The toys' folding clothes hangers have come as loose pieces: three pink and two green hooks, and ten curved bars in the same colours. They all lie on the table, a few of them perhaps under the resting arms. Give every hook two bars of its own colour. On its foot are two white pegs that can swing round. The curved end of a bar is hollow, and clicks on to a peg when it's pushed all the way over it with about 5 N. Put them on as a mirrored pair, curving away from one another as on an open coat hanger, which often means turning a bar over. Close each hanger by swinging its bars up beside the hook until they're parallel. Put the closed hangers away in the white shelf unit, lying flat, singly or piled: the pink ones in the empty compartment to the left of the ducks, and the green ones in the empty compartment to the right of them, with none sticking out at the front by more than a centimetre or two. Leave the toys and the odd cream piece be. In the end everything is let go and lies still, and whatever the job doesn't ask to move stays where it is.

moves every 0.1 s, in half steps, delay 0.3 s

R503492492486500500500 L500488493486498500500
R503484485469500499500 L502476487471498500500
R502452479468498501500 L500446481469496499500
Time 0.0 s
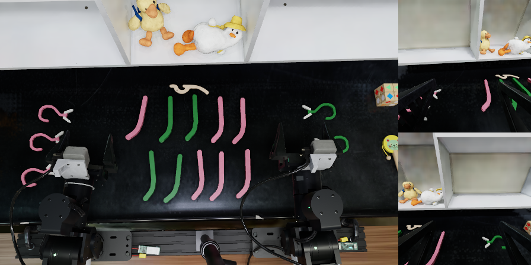C576 R556677296500502600600501500093 L439684294508509599600504491092

R503426481474498502500 L499412483478494497500
R503432481472498503500 L498416482477492499500
R500442481469496504500 L497424483474490500500
R499442483469496504500 L495424485475490498500
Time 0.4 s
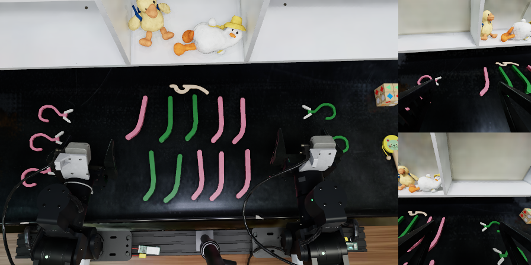C576 R556679293500524597600499500093 L439687291508532595600503491092

R498442484469496504500 L496424488473488497500
R497442486467496502500 L496424488473488497500
R499442487468496501500 L499426487473490497500
R500444488468496501500 L498428489476490496500
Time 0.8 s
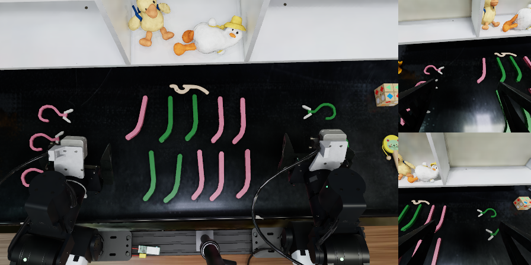C576 R558675288501548588600500499093 L439680286505553584600503492092

R502446489468496501500 L501428491476490496500
R502446489468496501500 L504430491473492497500
R501448491468496501500 L504432491473492497500
R501450491468496501500 L503432492474492495500
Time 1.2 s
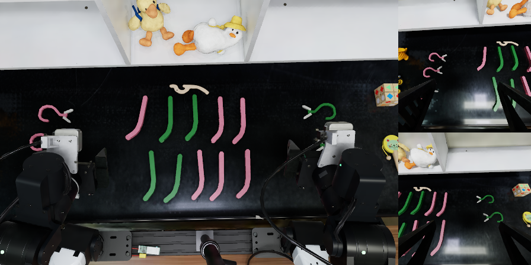C576 R558670283500569572600500500093 L439674282502572569600502496092

R503450492468496501500 L505434492474492495500
R504452493478498500500 L509440494483494493500
R505454496490498501500 L509446497493494493500
R503464499 L507458500502496494500
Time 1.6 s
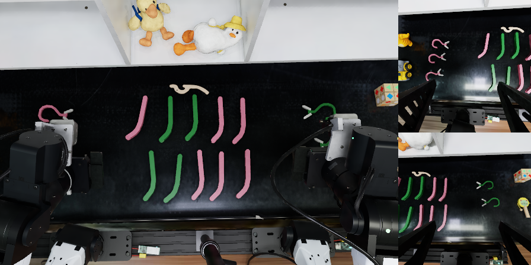C576 R559665279499586552600501501093 L439667278498586550600503499092

R499472504 L507468504506498494500
R497482508506498502500 L507476504508500496500
R497484508 L507478504508500496500
R497484508 L507478504508500496500
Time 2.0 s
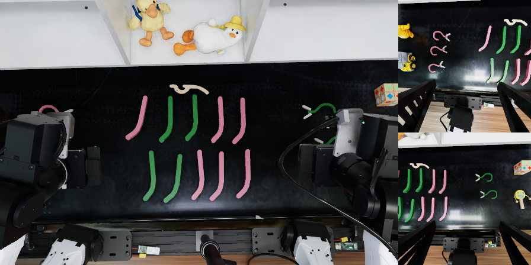C576 R560660277499590543600500501093 L439662277497591541600503501092

R498484506 L505480503508500496500
R498488506 L505484503505500496500
R499492504 L504490501
R499496502 L503494499
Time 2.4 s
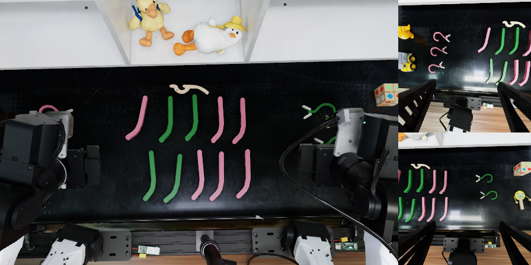C576 R559659277499590544600500501093 L439661277497591542600502502092

hold
hold
hold
R489522498496500499460 L481522497496510502474
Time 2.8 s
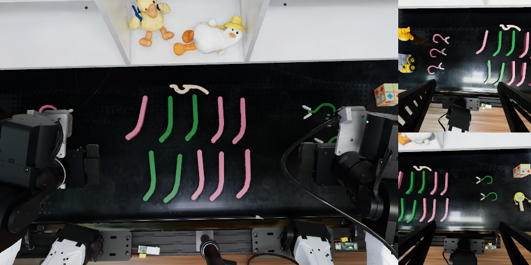C576 R559658277498589545600501502093 L440660277498590544600501502092

R479546496491500499460 L463544495494522506474
R474570492487502498469 L451566491489532509488
R476584486482506498487 L453578491485544512500
R478584486483510496494 L458580491485550509500
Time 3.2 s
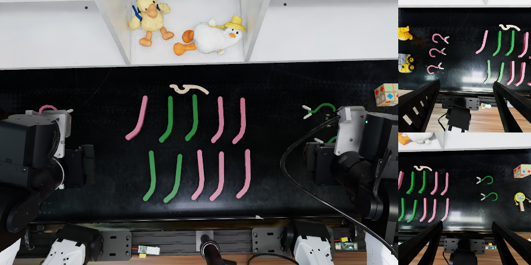C576 R558659278497589545600501503063 L438660277499590544600500502073

R478584486483510496500 L458580491486554507500
R481584485486512496500 L459580492486556507500
R482584483486512496500 L459580492487556508500
R482582483486512496500 L458582491486556507500
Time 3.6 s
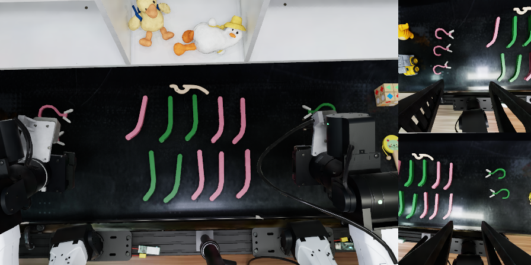C576 R552670277495593537600503506041 L428670276500593538600504491067

R481582485484510495500 L456582490487554506500
R479584484484510495500 L456580490487552506500
R480586482484510495500 L457580489487550506500
R480588482483510493500 L456580488488550507500
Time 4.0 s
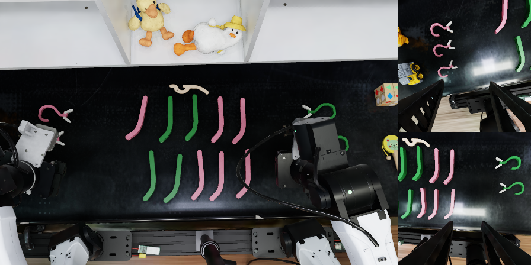C576 R547682276495595531600503505041 L420681275503595531595506471067

R483586482483508493500 L455584485487548506500
R485580483484508492500 L457582481485546505500
R489574481484508492500 L458582480485546505500
R490564482486508493500 L461576479484544506500
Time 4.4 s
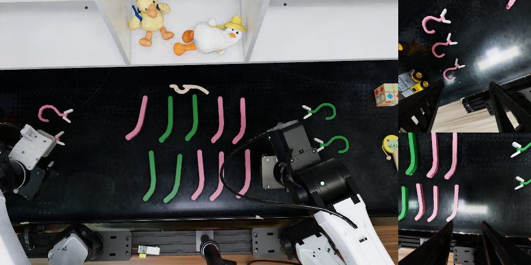C576 R542693275495597524600504504041 L411692275505597524587508451067

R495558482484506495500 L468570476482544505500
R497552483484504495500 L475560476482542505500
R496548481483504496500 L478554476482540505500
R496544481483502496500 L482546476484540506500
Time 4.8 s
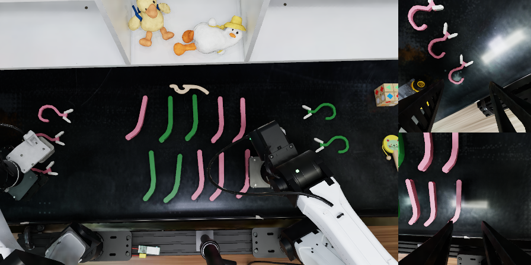C576 R538703274497599517600503502041 L403703274506598518575507434067

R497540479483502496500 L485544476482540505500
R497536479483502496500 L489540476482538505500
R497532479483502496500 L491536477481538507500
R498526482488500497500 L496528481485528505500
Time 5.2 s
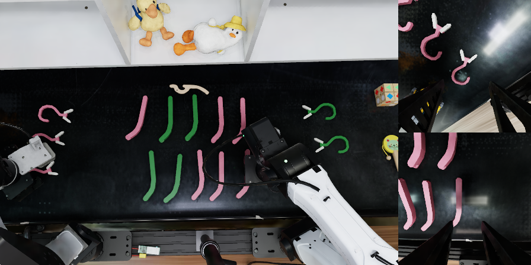C576 R537708274499599510600501501041 L399708274505599511560506420067

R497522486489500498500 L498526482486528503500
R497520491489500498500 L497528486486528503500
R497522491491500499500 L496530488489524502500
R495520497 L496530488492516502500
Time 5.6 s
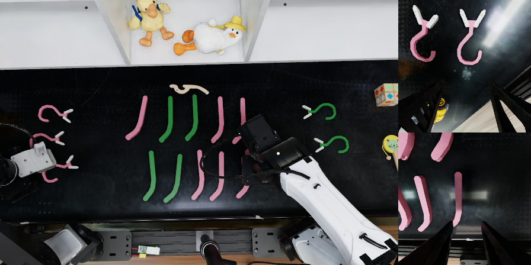C576 R536711273500600503600500500041 L396711272502600504548502412067

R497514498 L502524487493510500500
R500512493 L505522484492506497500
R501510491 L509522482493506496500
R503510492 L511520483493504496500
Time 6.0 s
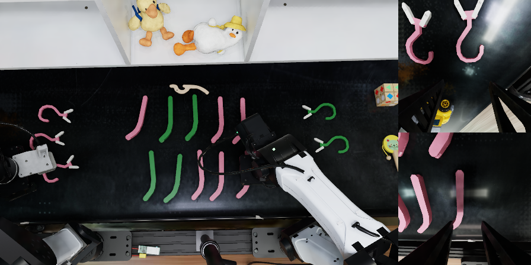C576 R535713273499600500600501500041 L395713273500600502539502408067

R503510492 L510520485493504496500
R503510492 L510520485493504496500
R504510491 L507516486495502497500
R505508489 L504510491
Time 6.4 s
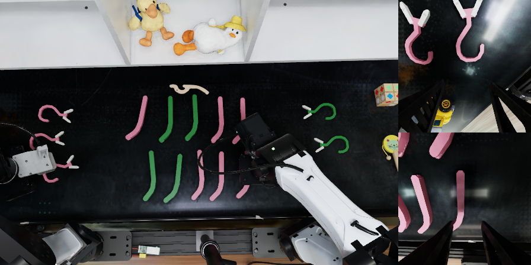C576 R535713273499600500600501500041 L395714272500600501538501408067

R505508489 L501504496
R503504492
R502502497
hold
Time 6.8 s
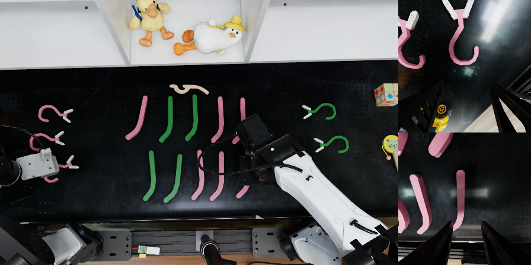C576 R535714272499600499600501500041 L396716271501600499537499407067

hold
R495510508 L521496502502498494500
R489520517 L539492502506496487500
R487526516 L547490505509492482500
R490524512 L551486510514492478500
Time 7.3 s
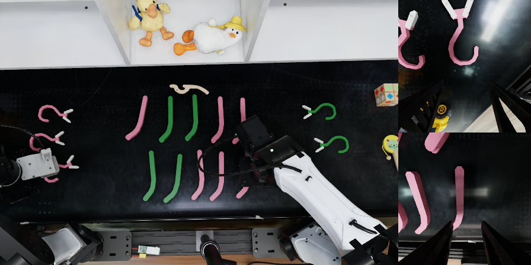C576 R535715272500600499600500500041 L396716271501600499536498407067

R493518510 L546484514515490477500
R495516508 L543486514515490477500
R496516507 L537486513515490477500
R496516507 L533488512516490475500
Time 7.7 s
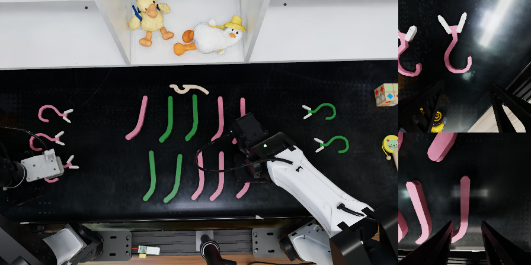C576 R533719275499600499600501500041 L401716270509600500538497408067

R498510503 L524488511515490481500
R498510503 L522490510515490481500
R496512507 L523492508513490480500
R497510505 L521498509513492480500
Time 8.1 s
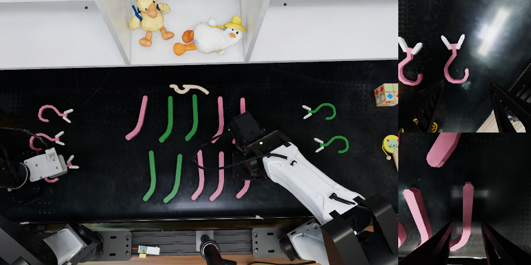C576 R532721276499600499600501500041 L406715271519598505541497409067

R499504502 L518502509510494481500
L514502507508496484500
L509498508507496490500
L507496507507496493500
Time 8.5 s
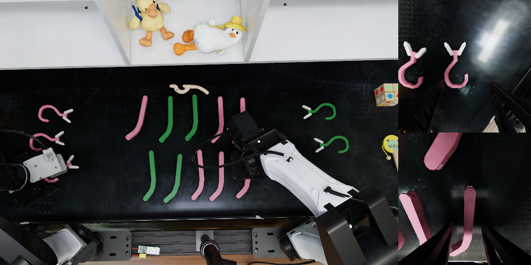C576 R532723277500600498600500500041 L408715272526596511544498410067

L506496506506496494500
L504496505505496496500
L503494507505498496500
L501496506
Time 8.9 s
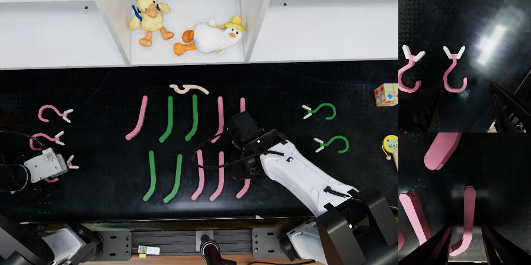C576 R532723277500600498600500500041 L409716272530595512544497410067

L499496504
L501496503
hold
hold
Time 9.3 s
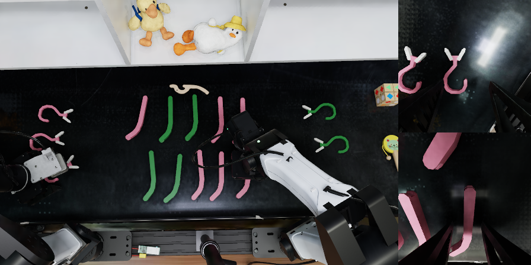C576 R532723277500600498600500500041 L410716273531594513545498411067

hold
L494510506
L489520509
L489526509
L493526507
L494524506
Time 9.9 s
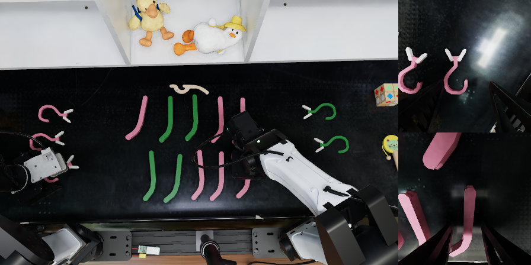C576 R532723277500600498600500500041 L409716273531594514545499411067

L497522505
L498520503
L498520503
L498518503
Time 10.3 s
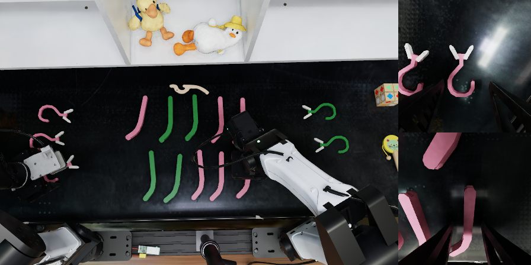C576 R532723277500600498600500500041 L407720275531594515545499411067

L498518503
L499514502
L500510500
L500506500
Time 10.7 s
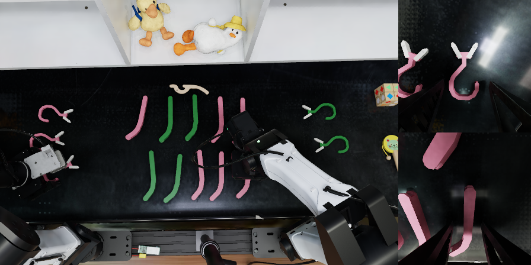C576 R532723277500600498600500500041 L406722276531594515545499411067

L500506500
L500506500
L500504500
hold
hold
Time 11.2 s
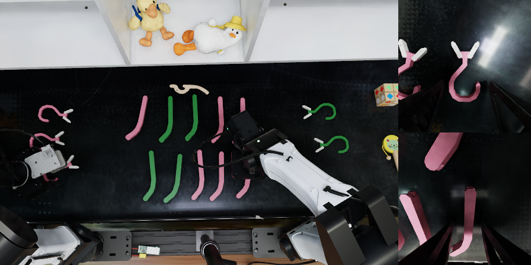C576 R532723277500600498600500500041 L406723276532594514545498411067

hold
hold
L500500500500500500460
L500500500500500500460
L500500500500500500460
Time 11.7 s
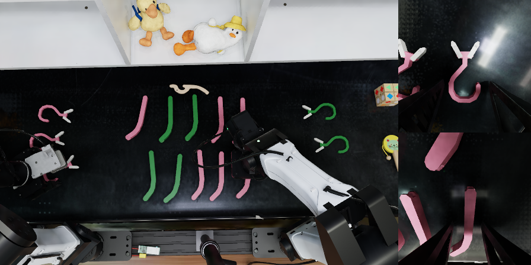C576 R532723277500600498600500500041 L406723276532594514545498411067

L500500500500500500460
L500500500500500500460
hold
hold
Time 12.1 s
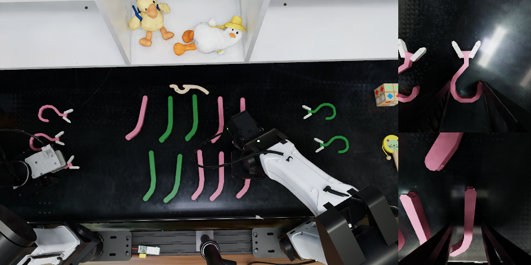C576 R532723277500600498600500500041 L406723276532594514545498411046

L500476500
L500452500
L518440517502494504490
L527434539508486510490
L547450545507480507490
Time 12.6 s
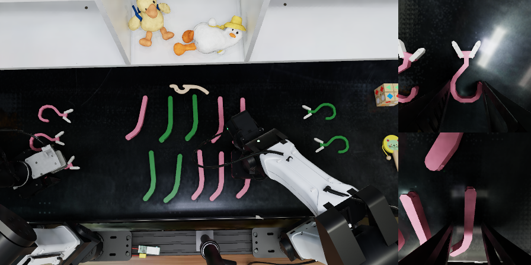C576 R532723277500600498600500500041 L407723275534593512545495411046

L555468543505472503490
L558488536503470499490
L561500528499466497490
L553506521498466496490
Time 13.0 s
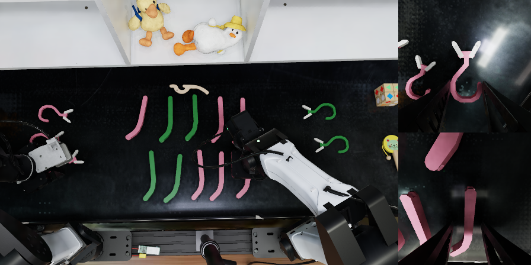C576 R532723277500600498600500500041 L412715280530594515547499412046

L547506516498466496490
L536508511497468498490
L529510507497472498490
L515514503497480501490
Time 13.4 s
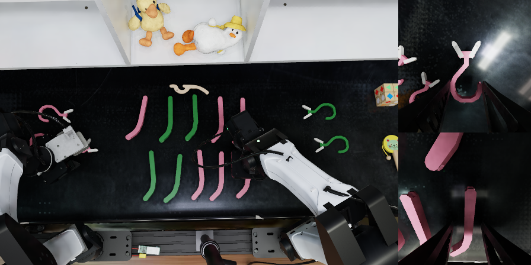C576 R532723277500600498600500500041 L421716285527594520557502418046

L507516497497486501490
L501516496497490501490
L502516494497494501490
L502518494
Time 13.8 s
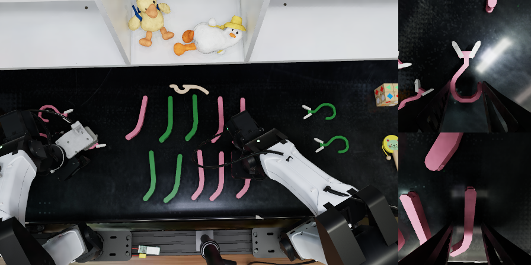C576 R532723277500600498600500500041 L425718287526594523565500424046

L503520492
L503520492
L503520492
L502514494
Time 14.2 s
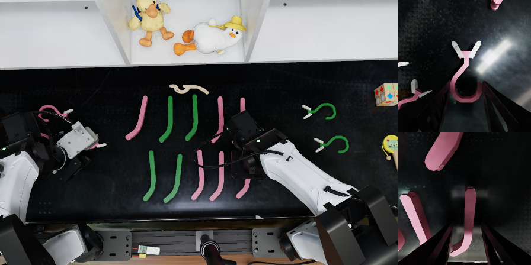C576 R532723277500600498600500500041 L425720288525594524567501426046

L503510492
L502506494
L502504494
L502504494
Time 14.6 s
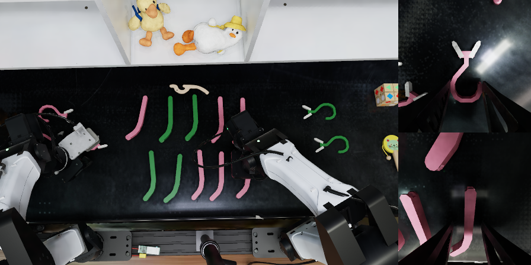C576 R532723277500600498600500500041 L425723287525594523567500426046

L502504494
L501502496
hold
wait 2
L498490499501500503523
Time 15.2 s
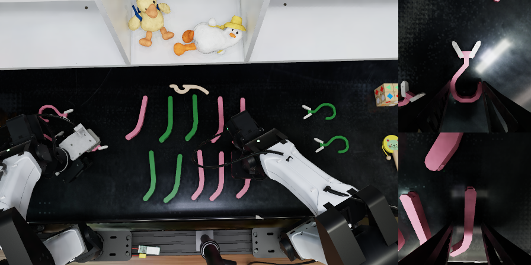C576 R532723277500600498600500500041 L426723287525594522568500426046

L498480499501500503523
L499460502502500501519
L497442508
L500436512517500492500
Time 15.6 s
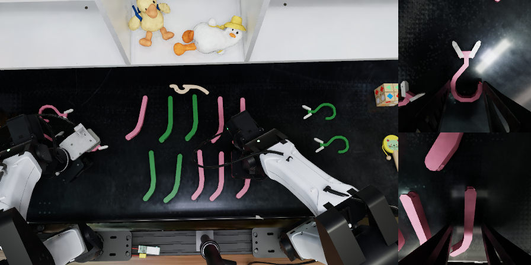C576 R532723277500600498600500500041 L426723286525594522568499426058

L500440512530500484500
L505454503535502473500
L514470497535504465500
L519484496526508472500
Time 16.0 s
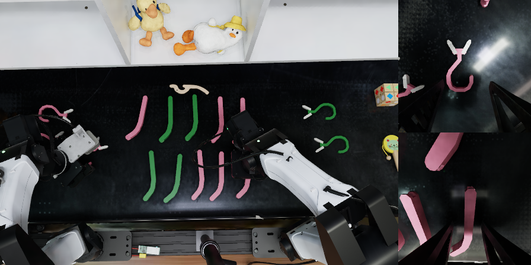C576 R532723277500600498600500500041 L426718284526594522568498427068

L521488497529508471500
L517488499533506469500
L514494500533506469500
L511496509534508470500
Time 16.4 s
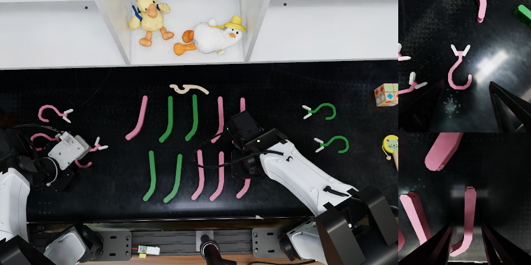C576 R532723277500600498600500500041 L427715283537587533569498428068

L509494511526508479500
L508488510520506487500
L505486511517504492500
L502488508512500493500
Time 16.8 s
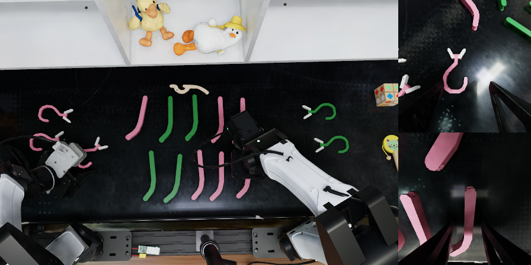C576 R532723277500600498600500500041 L428716281548577542569496427068

L500490507509500494500
L500492507508500496500
L501492506507500497500
L499494504
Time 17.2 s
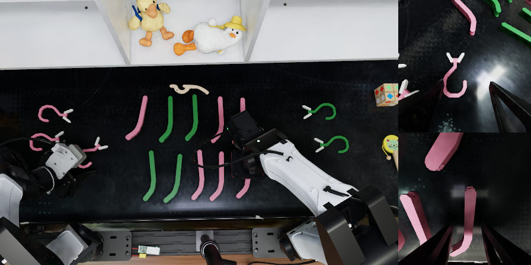C576 R532723277500600498600500500041 L429715282552574544567497426068

L498496503
hold
hold
hold
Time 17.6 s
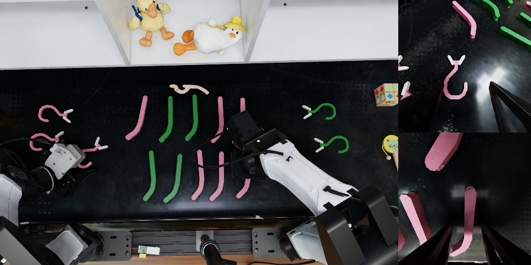C576 R532723277500600498600500500041 L429714282553571546567498426068

L495512504500498500500
L490522508
L492528504497494498500
L496528499495494497500
L498524499495494497500
